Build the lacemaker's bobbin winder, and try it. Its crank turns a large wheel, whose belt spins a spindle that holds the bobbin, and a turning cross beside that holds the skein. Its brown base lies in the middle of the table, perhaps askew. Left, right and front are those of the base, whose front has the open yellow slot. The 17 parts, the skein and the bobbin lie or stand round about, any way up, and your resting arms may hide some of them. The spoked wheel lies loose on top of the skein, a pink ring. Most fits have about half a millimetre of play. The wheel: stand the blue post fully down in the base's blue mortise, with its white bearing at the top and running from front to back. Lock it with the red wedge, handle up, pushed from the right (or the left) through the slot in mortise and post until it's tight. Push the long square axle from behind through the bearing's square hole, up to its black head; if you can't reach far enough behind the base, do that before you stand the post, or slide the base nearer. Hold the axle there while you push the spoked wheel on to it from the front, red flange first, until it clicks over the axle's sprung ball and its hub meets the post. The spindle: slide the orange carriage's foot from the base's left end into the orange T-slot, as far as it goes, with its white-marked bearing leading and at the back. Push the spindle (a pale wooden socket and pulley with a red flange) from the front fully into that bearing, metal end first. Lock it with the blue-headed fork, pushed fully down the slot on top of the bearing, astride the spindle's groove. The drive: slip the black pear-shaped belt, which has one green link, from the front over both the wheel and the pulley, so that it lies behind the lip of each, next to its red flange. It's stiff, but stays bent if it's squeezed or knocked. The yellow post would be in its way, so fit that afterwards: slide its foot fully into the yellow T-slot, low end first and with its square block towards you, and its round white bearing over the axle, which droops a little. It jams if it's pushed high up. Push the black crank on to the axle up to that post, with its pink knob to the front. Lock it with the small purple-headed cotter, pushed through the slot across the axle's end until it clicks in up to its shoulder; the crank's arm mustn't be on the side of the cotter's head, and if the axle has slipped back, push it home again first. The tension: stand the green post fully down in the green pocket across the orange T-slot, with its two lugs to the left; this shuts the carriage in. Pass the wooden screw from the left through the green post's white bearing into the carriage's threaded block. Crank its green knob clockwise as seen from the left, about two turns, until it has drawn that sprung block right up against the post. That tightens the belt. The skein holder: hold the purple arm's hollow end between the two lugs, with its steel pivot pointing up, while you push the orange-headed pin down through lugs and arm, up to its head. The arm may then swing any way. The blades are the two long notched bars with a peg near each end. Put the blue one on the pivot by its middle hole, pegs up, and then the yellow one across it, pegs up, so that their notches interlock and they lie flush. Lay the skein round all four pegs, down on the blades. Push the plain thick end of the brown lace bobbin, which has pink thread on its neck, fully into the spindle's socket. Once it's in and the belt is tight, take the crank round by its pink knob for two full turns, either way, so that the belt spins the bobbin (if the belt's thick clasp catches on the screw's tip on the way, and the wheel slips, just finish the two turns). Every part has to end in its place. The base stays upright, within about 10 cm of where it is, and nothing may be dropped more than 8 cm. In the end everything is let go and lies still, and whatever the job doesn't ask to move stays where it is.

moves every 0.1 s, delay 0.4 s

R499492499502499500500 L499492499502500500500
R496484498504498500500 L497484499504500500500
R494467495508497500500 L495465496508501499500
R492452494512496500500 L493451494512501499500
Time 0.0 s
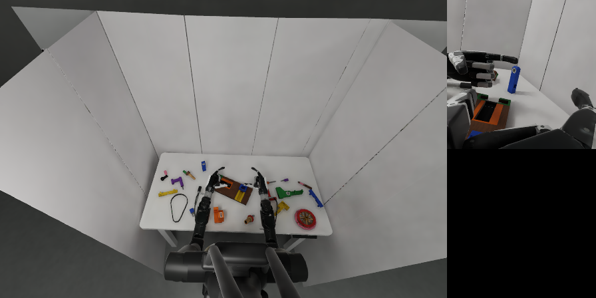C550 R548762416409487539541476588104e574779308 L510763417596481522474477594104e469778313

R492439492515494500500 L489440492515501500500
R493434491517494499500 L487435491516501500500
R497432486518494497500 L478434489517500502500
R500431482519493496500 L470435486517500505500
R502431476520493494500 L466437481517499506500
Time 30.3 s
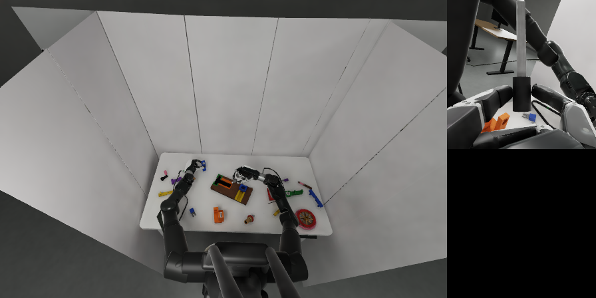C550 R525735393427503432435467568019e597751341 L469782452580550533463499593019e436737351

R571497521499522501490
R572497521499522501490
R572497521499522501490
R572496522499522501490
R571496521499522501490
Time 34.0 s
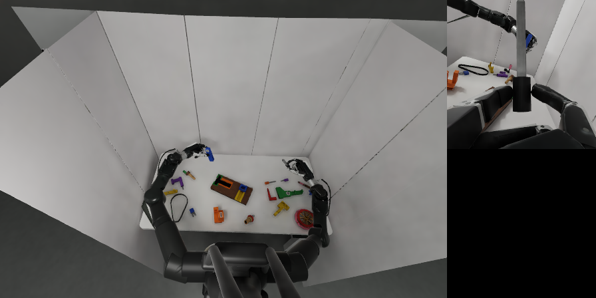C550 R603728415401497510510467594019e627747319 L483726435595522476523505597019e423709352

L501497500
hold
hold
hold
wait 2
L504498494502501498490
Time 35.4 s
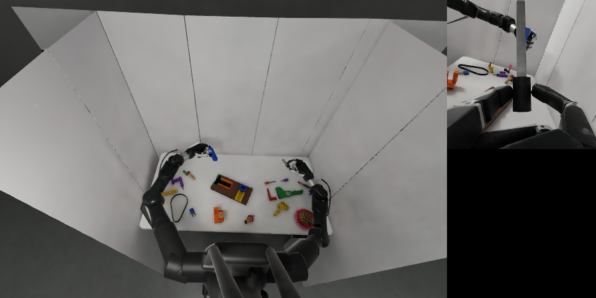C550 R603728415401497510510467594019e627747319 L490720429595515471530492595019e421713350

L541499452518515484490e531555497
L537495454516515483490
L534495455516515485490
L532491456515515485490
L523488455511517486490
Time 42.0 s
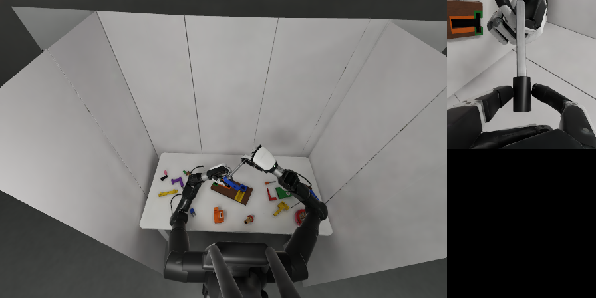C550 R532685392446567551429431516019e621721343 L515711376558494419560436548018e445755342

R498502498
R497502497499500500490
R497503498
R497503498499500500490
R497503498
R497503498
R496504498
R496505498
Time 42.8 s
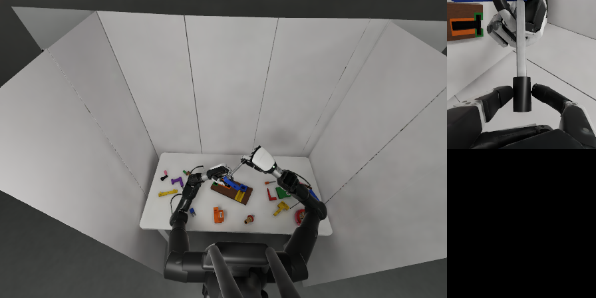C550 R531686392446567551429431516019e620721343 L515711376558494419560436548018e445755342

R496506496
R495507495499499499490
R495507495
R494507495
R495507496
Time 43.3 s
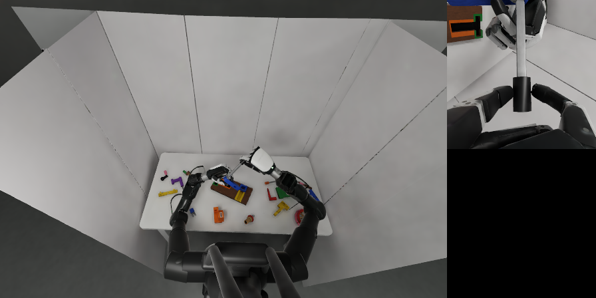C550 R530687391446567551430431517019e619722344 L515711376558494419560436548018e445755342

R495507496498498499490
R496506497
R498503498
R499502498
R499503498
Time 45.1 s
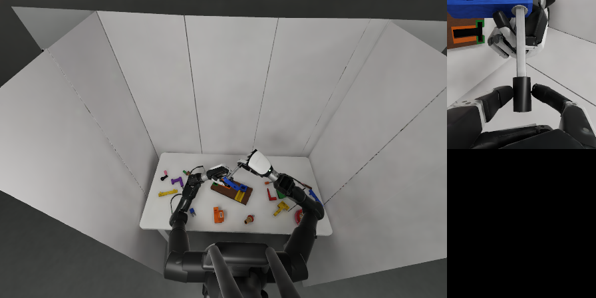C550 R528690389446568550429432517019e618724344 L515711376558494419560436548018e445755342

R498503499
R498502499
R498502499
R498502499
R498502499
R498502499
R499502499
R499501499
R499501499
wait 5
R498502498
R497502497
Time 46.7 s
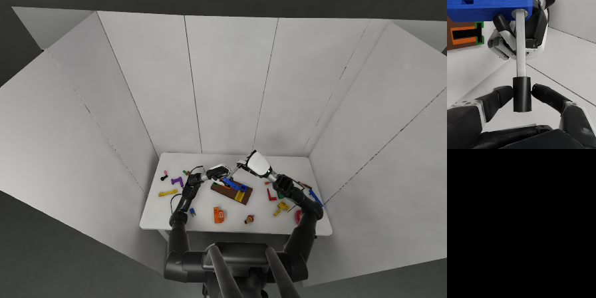C550 R527690389446568550429431518019e617725344 L514711376558494419560436548018e444755342

R494506494
R491509492
R489512490e488515502
R489512491e487517502
R493508494
R494507494
R494506495
R493507494e489513501
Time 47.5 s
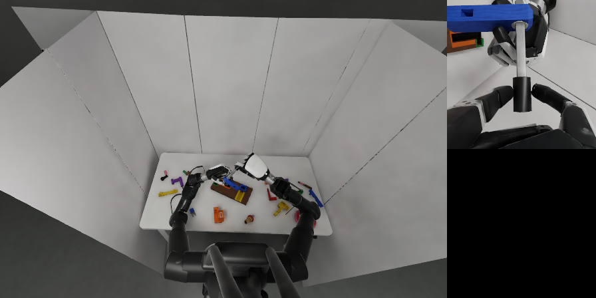C550 R524693386447568551429431517019e615727345 L514711376559494419560436548018e444755342

R494507495e488515500
R494506495
R495506495
R496505496
R498503497e495506499
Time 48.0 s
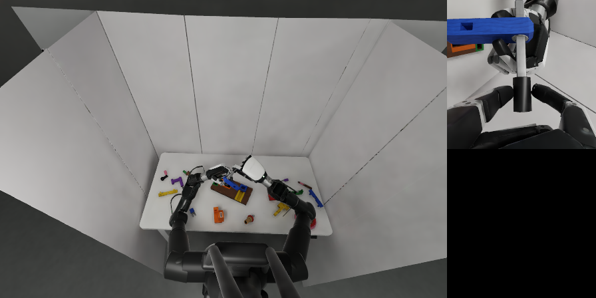C550 R521695385447568551429431517019e611732346 L514711376559494419560436548018e444755342

R499503498e496505499
R499502499
R499502499
R499502499
R499502499
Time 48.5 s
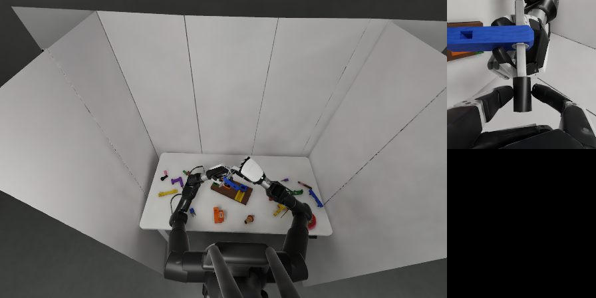C550 R520697384446568550430431518019e608735346 L514711376559494419560436548018e444755342

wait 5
R499501498501500500490
R499501497
R497503496
R496505496e489513499
R495506496e487515498
R496505497
R497504498500500501490
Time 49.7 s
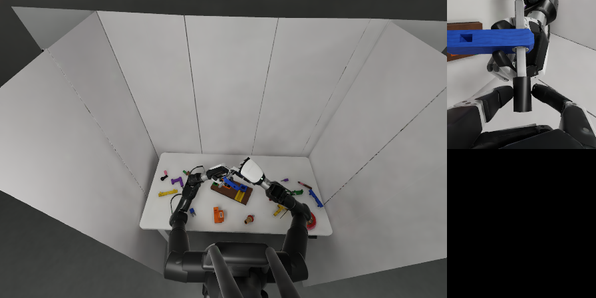C550 R519697383446567551430431517019e607736346 L514711376558494419560436548018e445755342

R498502499
Re495505499
Re496504499
R502499502
R502499502
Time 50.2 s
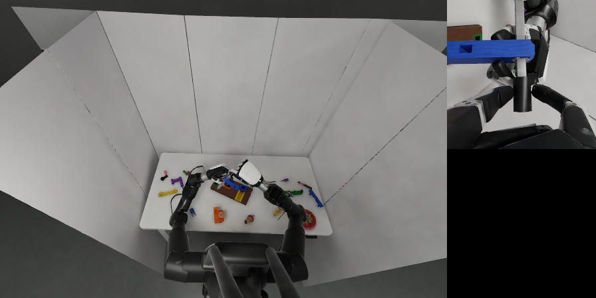C550 R517699381446567551430431516019e603740346 L515711376558494419560436548018e445755342

R502498502
R502498502
R502499502
R502499502
R502499502
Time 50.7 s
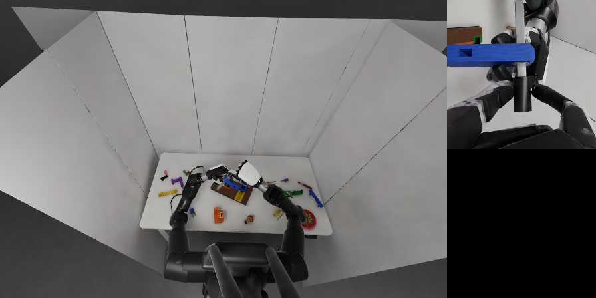C550 R517699381446567550430431516019e602741346 L515711376558494419560436548018e445755342

R501499502
R501498501
R501498501
R501499501500501500519
R500501500500500500519
R500500500500500500515
R500500500500500500505
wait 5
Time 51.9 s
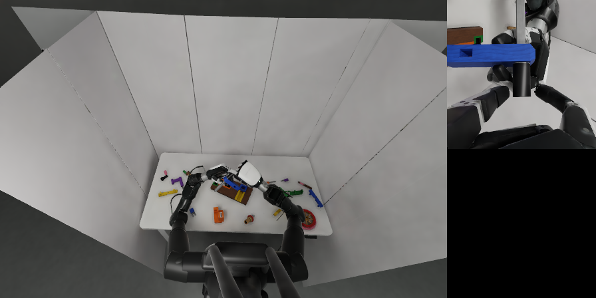C550 R517700381446567550430431516028e602741346 L515711376558494419560437548018e445755342

hold
R503495500
R506491500
R513485498501502501500
R520479498e506491502
R531483500501505501500e513496496
R541487504501508502500
R556500511499513503500
R567511517498517503500
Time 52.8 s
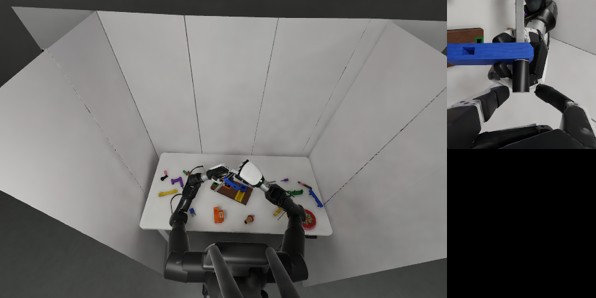C550 R519697380445568549430431517028e604740345 L515711376558494419560437548018e445755342

R575519521497520503500
R577522522497521503500e531525451
R578524522496522503500e524525451
R578524521496522504500
R578524520496521504500
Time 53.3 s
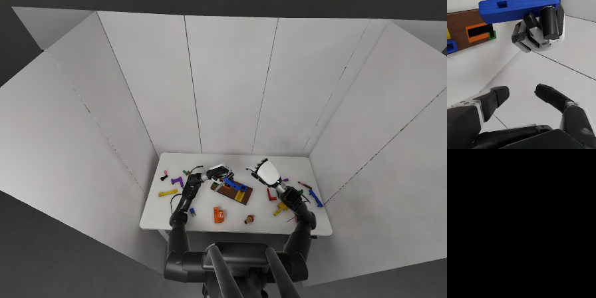C550 R542695383452566558437428529028e615742336 L515711376558494419560437548018e445755342

R577524520496520504500
R574523519496520504500
R569522518496519503500
R549516512497513502500
R533511507498508502500
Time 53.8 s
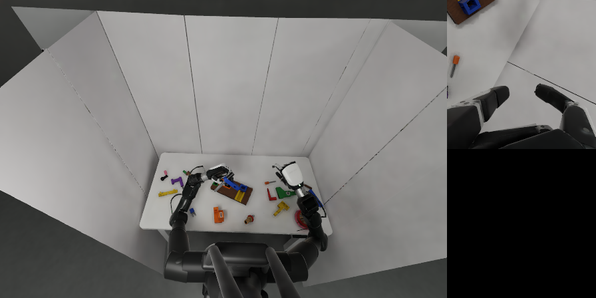C550 R577704391469565569455426550028e626750315 L515711376558494419560437548018e445755342

R517505503499504501500
R507501501
R503499500
R502499500
R502499500
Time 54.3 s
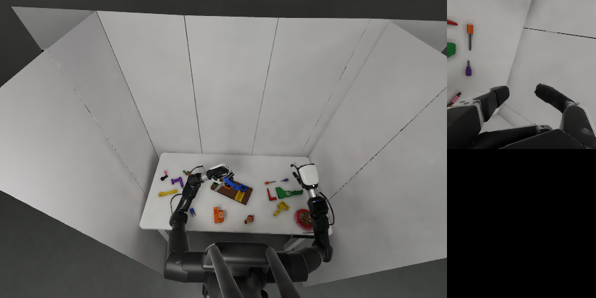C550 R601711396481567572471427561028e629753305 L515711376558494419560437548018e445755342

R502499500
R502499500
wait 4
L502506505500498502490
L505512509499495505490
L512525517498490511490
L516534522497487515490
L518543526496485519490
L519546528496484520490
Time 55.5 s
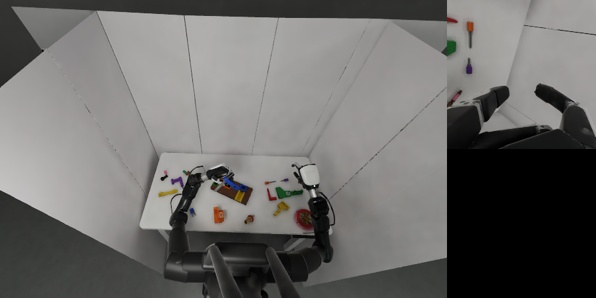C550 R602711396482567572471427562028e629753305 L515712377560495420561437549018e444755342

L521546528496484520490e504503499
L523545528496484520490e508502501
L525544527496484519490
L527545526497485520490
L525543525497486519490
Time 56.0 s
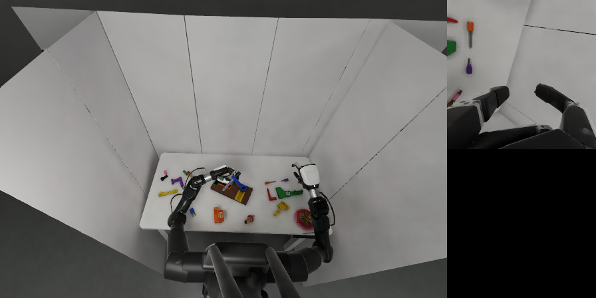C550 R603711396482567572471427562028e629753305 L525732390577514438562459567018e443755341

L525540524497486518490
L520533518498490513490
L517527511499494508490
L510518505500497504490
L506511501
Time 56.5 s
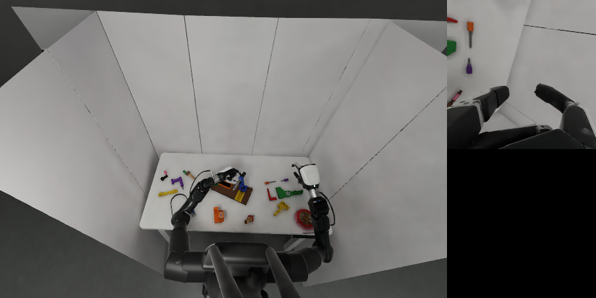C550 R603711396482567572471427562028e629753305 L535757405583540461549484586018e448755342

L502505500
L502502500
hold
hold
hold
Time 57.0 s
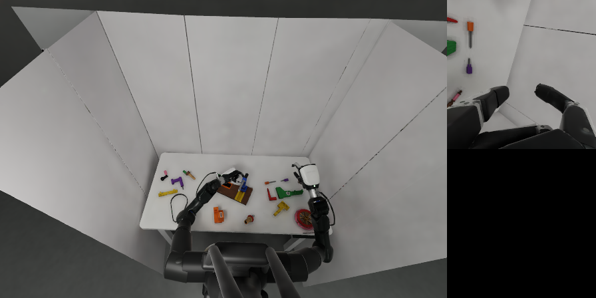C550 R603711396482567572471427562028e629753305 L539768409581549467543491590018e454756344

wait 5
L500502500
L500503499
L500504499
L500505500
L501505500
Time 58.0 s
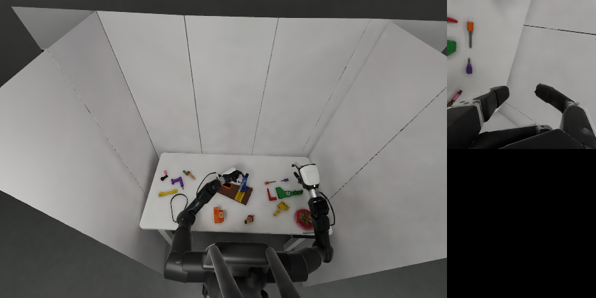C550 R603711396482567572471427562028e629753305 L540768409581549467543490590018e454756343

L500505500
L500505500499500501490
L499506500
L498507500
L498506500
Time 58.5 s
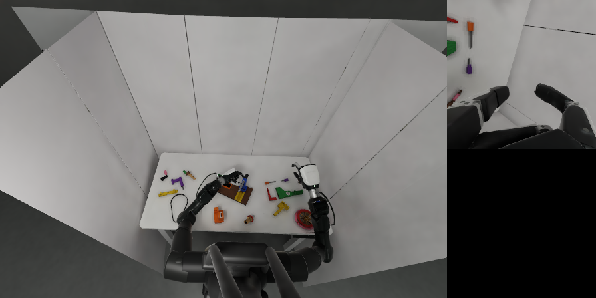C550 R603711396482567572471427562028e629753305 L540769409581549467543490590018e455757343

L498506500
L498506500
L498506500
L498505500
L498505500
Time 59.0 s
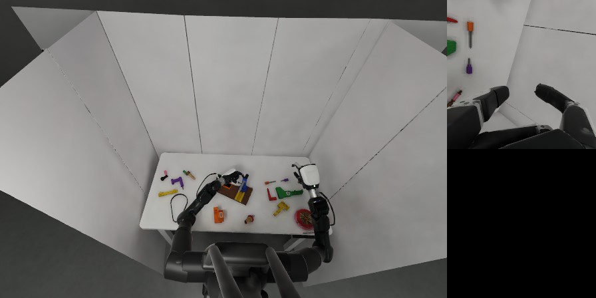C550 R603711396482567572471427562028e629753305 L540770409581549467543489590018e455757343

L498505500
L498505500
L498505500
L498504500
L499504500
L499504500
L499504500
L499504500
L499504500
L499504500
L498504500
L499503502498502502490
L499503504497505502490
L503498500500505502490
L505498497502503502490
L502500495503496500490
L500501494503490499490
L497500497500492497490
L496497500498497496490
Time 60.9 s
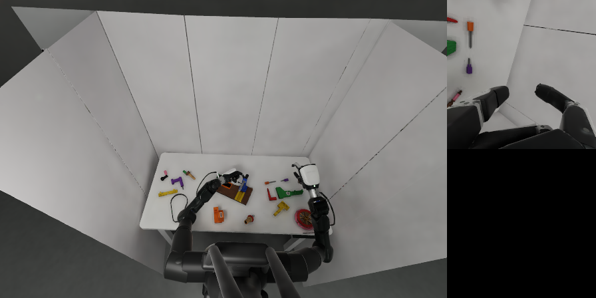C550 R603711396482567572471427562028e629753305 L540771409579549463547492588018e455755344

L499496501499502498490
L501496500500506500490
L502495500500505500490
L501494500
L501494500
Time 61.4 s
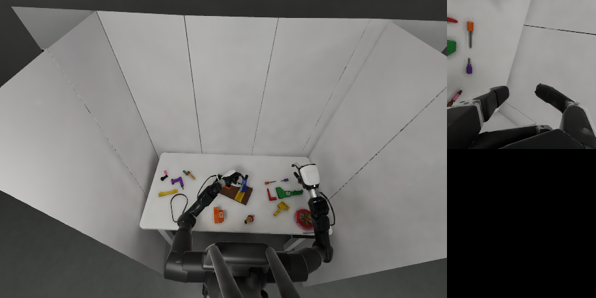C550 R603711396482567572471427562028e629753305 L540772409582549471538490592018e455759341

L500494500
L501494500
L501494500
L500495499
L500495499
L500496499
L500497500
L500497500
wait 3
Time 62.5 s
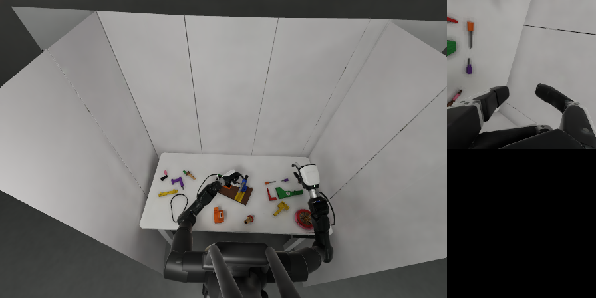C550 R603711396482567572471427562029e629753305 L540773409580549467542492590018e455757343

L500500500
L500502500500501501490
L500505499
L500507499499500501490
L500509499
L500509499
L500509500
L500509500
L500509500
L501508499
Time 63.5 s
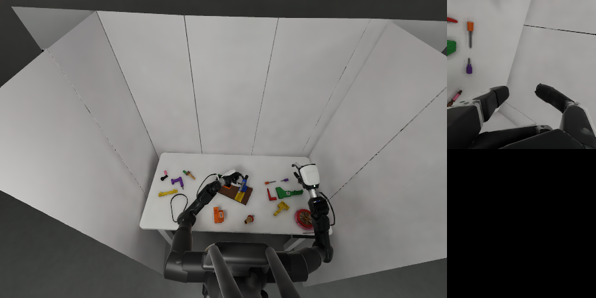C550 R603711396482567572471427562029e629753305 L540773409580550466543492590018e455757343

L501508499
L501508499
L501508499
L500507500
L499507500
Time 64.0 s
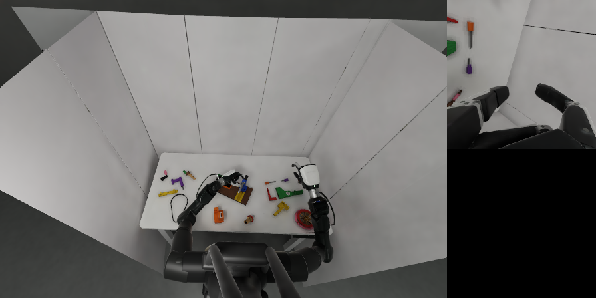C550 R603711396482567572471427562029e629753305 L540773409580549466544491590018e455757343

L499506500
L499505500
L499503500
hold
hold
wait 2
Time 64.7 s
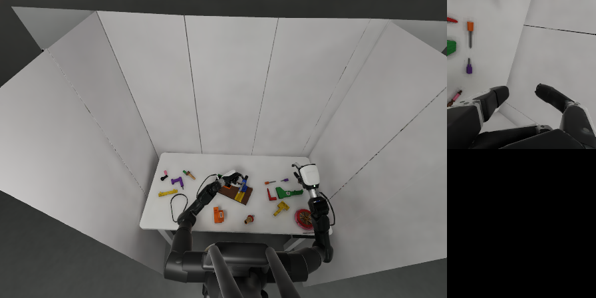C550 R603711396482567572471427562029e629753305 L540774409580549466543492590018e455757342

L499501499
L498502499
L499507499501500500490
L499510498
L500510498
L500508499
L500507499
L500507499
L500505499
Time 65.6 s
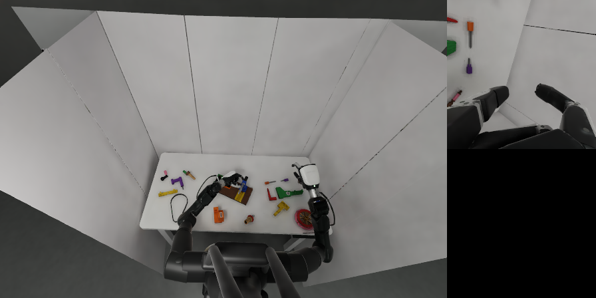C550 R603711396482567572471427562029e629753305 L540777408580550467543491590018e455758342

L500504499
L500504500
L500502499
L500502500
L500502500
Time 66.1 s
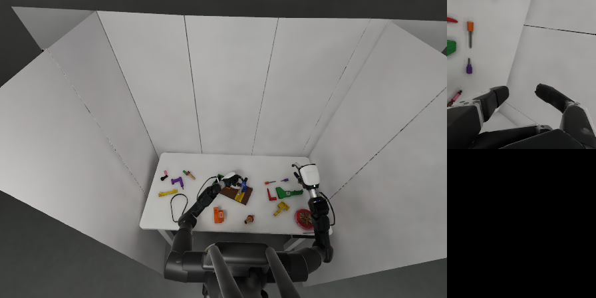C550 R603711396482567572471427562029e629753305 L540780408580550467543491590018e456759341

L499502500
L499502500
L499502500
L499502500
L499502500
hold
L499502500
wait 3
L500501500500500500519
L500500500500500500519
L500500500500500500513
L502492501501500499505
L503490502
